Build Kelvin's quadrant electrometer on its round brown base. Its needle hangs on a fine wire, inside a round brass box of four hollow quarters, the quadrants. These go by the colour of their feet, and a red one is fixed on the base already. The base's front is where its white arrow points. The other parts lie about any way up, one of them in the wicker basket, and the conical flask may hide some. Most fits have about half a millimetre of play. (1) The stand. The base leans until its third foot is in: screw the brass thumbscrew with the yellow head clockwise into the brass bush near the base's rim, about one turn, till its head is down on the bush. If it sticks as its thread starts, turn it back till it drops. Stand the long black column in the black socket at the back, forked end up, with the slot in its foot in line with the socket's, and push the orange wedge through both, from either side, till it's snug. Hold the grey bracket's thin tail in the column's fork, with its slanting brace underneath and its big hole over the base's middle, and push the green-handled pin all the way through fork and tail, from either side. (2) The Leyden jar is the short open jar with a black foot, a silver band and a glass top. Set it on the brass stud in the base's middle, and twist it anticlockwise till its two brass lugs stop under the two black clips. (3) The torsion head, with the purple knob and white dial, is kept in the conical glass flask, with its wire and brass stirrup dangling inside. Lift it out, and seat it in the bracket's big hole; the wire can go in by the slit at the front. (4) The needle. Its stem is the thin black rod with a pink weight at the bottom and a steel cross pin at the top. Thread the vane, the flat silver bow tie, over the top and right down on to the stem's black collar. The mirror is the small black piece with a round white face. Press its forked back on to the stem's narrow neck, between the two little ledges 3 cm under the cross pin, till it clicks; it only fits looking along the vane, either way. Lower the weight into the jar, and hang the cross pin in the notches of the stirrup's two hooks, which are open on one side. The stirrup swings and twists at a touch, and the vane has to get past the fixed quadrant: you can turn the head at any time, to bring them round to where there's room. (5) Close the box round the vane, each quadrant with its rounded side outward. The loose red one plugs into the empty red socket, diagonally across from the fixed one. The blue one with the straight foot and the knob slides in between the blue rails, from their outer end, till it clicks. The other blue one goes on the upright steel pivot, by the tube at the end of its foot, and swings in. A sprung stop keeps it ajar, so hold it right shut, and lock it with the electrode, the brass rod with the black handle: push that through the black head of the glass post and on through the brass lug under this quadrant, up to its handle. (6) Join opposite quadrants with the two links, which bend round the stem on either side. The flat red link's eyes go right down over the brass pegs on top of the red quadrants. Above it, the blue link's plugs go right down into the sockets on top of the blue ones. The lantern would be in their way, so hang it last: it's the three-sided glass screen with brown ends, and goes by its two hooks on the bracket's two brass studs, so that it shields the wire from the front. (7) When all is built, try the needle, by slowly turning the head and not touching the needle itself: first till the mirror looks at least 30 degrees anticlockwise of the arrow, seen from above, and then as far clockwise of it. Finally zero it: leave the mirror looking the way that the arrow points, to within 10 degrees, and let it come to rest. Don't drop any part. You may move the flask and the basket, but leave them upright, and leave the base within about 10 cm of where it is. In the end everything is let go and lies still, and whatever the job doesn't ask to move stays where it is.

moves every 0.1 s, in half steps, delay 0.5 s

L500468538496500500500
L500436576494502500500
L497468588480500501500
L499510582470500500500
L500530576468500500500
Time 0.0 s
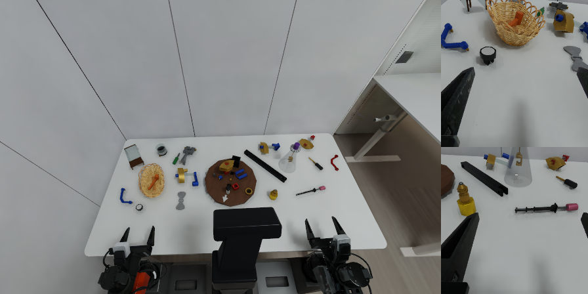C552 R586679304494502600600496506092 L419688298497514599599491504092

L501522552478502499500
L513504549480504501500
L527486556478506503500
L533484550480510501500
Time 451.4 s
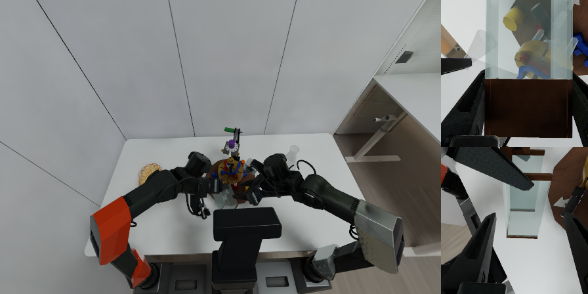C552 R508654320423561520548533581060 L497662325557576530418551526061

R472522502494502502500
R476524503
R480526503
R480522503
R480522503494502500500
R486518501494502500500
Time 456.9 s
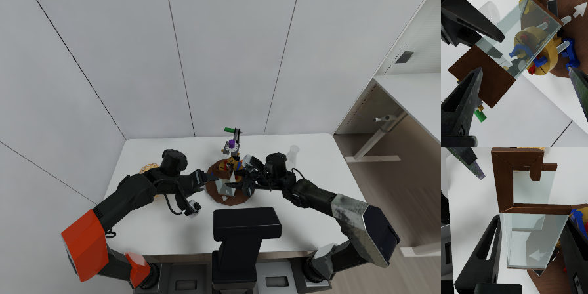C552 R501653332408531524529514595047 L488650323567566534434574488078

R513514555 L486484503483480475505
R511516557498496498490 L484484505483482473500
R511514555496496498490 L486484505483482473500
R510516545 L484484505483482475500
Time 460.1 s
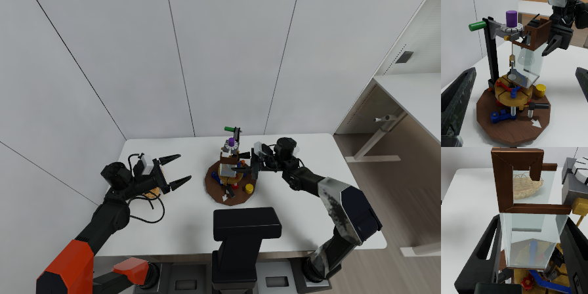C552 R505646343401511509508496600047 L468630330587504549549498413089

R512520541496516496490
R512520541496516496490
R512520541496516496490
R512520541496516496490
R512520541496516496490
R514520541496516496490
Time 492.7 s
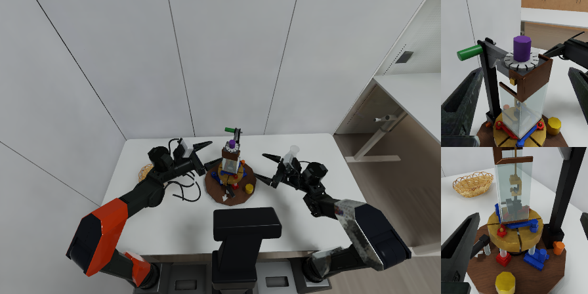C552 R530652346412501548548499588091 L493632347587500549549501413078

L486504491
L486502491
L490502493
L494502498
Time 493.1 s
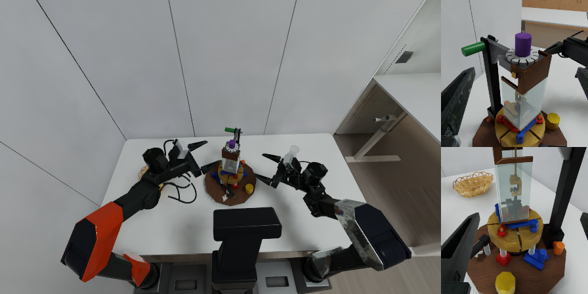C552 R530652346412501548548499588091 L490631346587500549549501413091

hold
hold
hold
hold
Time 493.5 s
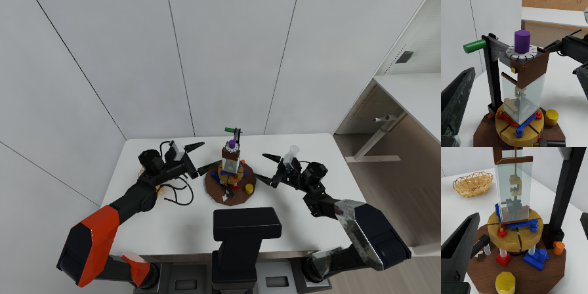C552 R530652346412501548548499588091 L487631344587500550550501413091

hold
hold
hold
hold
hold
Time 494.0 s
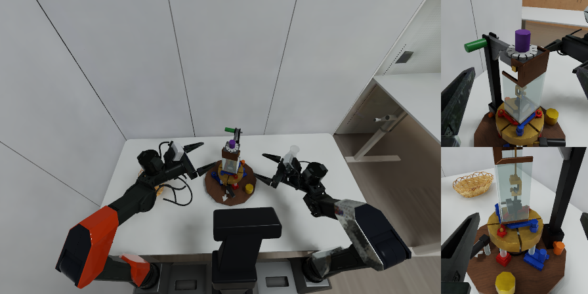C552 R530652346412501548548499588091 L487631344587500550550501413091

hold
hold
hold
hold
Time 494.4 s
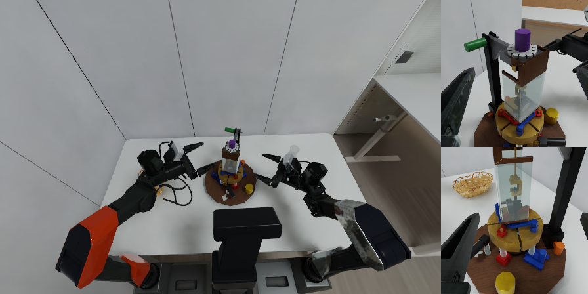C552 R530652346412501548548499588091 L487631344587501550550501413091

hold
hold
hold
hold
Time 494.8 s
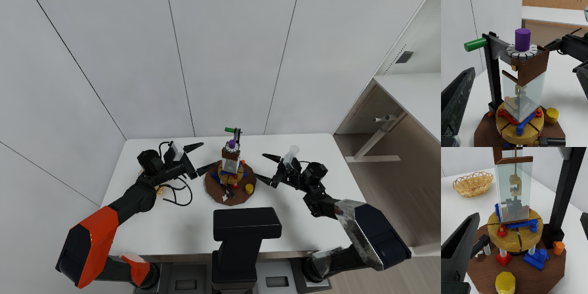C552 R530652346412501548548499588091 L487631344587501550550501413091

done
